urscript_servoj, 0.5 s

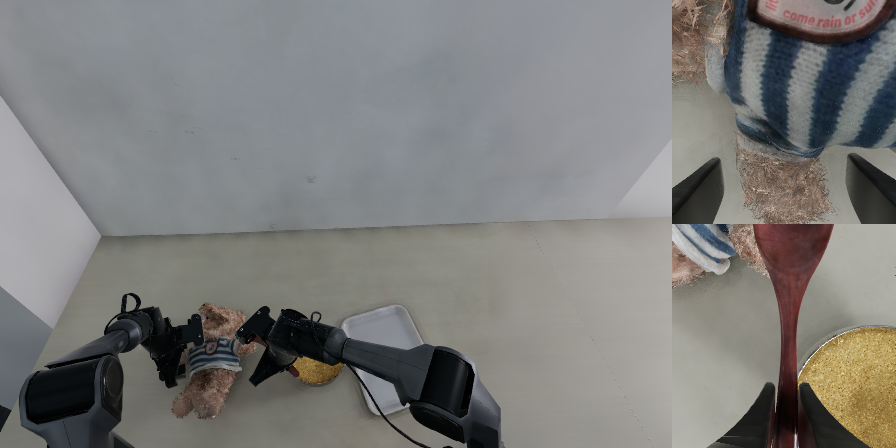R joints 63 110 -90 -7 58 18, 226 88 148, 21 18 -96, 74 -67 3, 12. L joints 12 96 -45 -1 39 83, 267 350 47, 6 0 -100, -94 -33 -5, 69. Camera -98 -16 927, 68 -3 -73, -4 -100 1
servoj([1.0948, 1.9222, -1.5659, -0.1295, 1.0143, 0.3056]) # right
rq_move(225) # right
servoj([0.2142, 1.6705, -0.7777, -0.0123, 0.6801, 1.4517]) # left
rq_move(79) # left

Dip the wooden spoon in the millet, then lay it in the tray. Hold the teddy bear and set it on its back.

servoj([0.9822, 1.6792, -1.1630, -0.1793, 0.8164, 0.4096]) # right
rq_move(255) # right
servoj([0.2149, 1.5422, -0.8928, -0.0098, 0.9230, 1.4488]) # left
rq_move(75) # left
